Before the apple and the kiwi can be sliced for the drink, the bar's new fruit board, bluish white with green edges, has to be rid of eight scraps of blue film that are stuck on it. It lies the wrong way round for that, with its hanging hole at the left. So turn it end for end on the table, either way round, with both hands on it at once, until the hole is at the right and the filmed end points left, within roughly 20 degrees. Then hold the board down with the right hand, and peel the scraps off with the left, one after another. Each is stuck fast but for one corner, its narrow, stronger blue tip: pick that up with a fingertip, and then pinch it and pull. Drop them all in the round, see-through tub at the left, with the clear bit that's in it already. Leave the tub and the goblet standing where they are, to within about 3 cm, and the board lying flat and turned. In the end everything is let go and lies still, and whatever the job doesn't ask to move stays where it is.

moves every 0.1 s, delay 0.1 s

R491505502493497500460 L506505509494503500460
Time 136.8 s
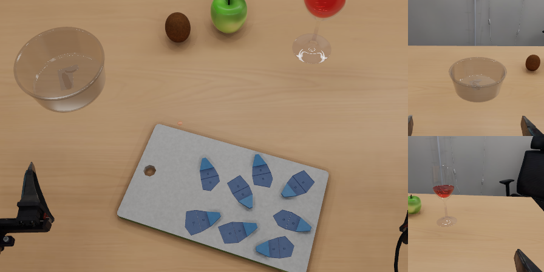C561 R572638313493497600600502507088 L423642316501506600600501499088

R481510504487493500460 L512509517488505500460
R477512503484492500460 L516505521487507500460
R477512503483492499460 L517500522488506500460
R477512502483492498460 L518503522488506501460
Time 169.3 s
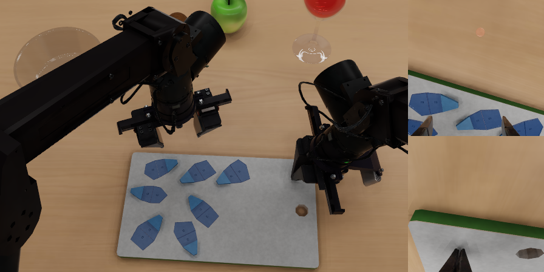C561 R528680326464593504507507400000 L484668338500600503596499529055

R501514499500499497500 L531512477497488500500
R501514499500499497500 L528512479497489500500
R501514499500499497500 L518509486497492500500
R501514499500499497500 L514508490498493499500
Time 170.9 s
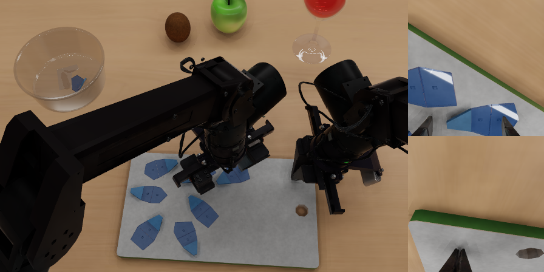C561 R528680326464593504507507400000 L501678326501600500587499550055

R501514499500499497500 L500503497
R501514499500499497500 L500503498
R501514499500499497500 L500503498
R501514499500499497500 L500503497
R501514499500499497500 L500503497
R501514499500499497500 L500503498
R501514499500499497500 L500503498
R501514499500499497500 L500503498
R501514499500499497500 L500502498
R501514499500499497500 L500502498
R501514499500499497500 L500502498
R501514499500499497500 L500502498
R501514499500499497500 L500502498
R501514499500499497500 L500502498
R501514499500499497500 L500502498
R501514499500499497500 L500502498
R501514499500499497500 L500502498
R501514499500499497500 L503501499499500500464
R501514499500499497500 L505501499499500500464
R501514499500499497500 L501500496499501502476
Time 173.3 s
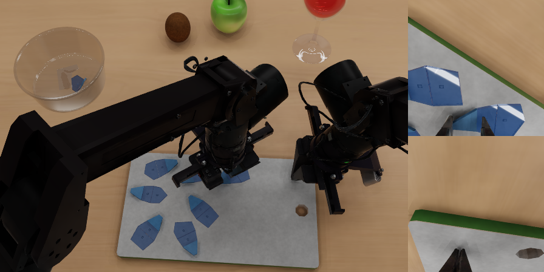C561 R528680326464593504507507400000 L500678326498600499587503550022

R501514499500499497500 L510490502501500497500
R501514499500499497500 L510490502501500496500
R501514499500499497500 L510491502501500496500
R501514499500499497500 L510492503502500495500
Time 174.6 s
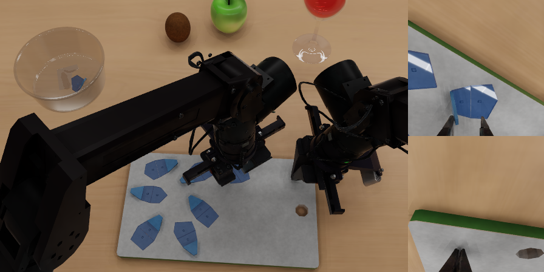C561 R528680326464593504507507400000 L505676326505600499587496549020

R501514499500499497500 L489501500500500505500
R501514499500499497500 L493501500500500504500
R501514499500499497500 L496501500
R501514499500499497500 L498501500
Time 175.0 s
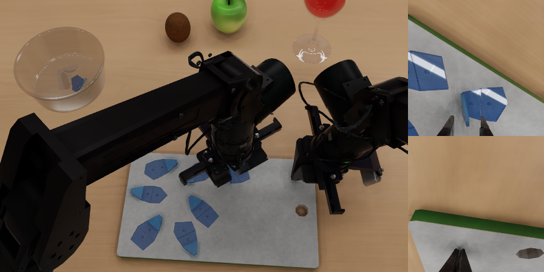C561 R528680326464593504507507400000 L503676325501600499587500549020

R501514499500499497500 L499502500
R501514499500499497500
R501514499500499497500
R501514499500499497500
R501514499500499497500
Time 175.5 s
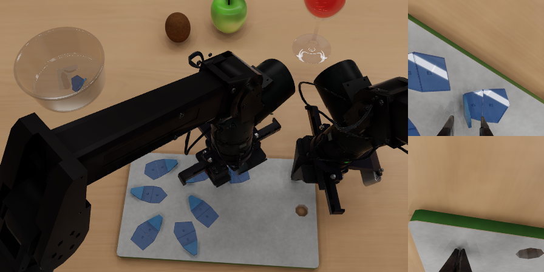C561 R528680326464593504507507400000 L503676326500600499587500549020

R501514499500499497500
R501514499500499497500 L499504500500500500480
R501514499500499497500 L498508499500500500480
R501514499500499497500 L498507500500500500492
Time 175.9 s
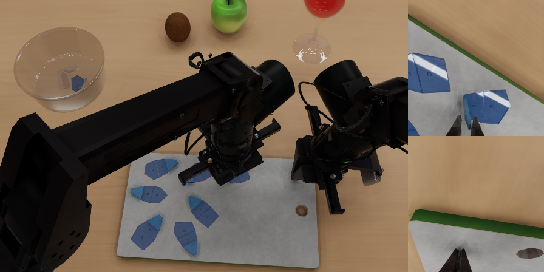C561 R528680326464593504507507400000 L502676325500600499587500549005

R501514499500499497500 L499505500
R501514499500499497500 L501500501
R501514499500499497500 L503496502
R501514499500499497500 L506491504
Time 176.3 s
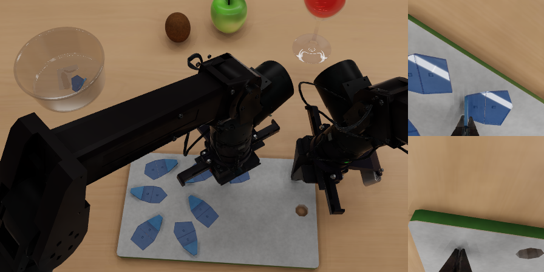C561 R528680326464593504507507400000 L502676325500600499587501549001

R501514499500499497500 L509486506
R501514499500499497500 L508477506
R501514499500499497500 L508468507503499497500
R501514499500499497500 L502479503
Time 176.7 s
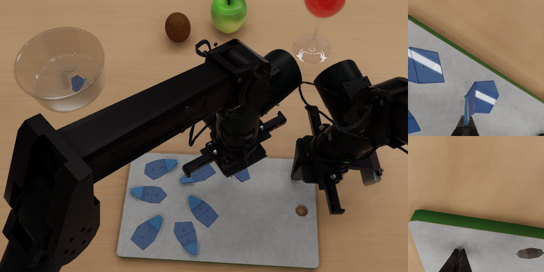C561 R528680326464593504507507401000 L505672327500600498587501549001

R504515498499499496500 L500486500
R504514498500499496500 L499497499
R504514498500499496500 L499498499
R504514498500499496500
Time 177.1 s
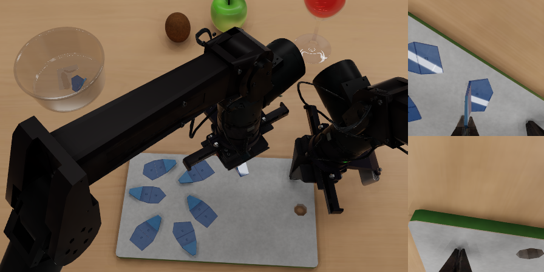C561 R528680327464593504507507401000 L505668327500600499587501550002

R504515498499499496500 L500498500
R504515498499499496500
R504514498499499496500
R504514498500499496500
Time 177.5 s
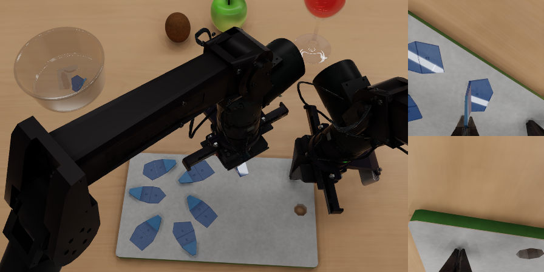C561 R528680327464593504507507401000 L505668327500600499587501550002

R504514498500499496500
R504515498500499496500
R504514498500499496500
R504514498499499496500
R502506499499499496500 L490493507501503500500
R499496500499499496500 L480487513502506500499
R500491500500499497500 L472484519503508501500
R501485499 L470487520503509502499
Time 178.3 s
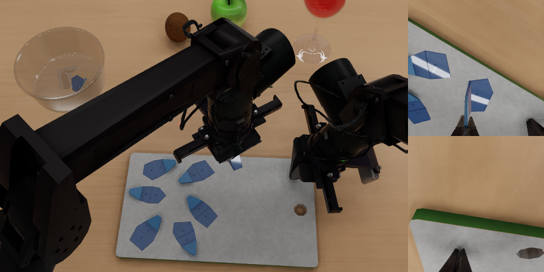C561 R528680327466594503509507401000 L501664330501600500588499547002

R499488497 L471491518502509502499
R497493495 L471493518502509502500
R495498494 L470494519502510502500
R495499494 L470494520503510502499
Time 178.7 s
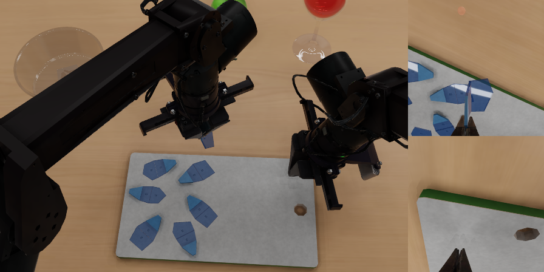C561 R526676326466594503510507401000 L490661338500600503592499539002

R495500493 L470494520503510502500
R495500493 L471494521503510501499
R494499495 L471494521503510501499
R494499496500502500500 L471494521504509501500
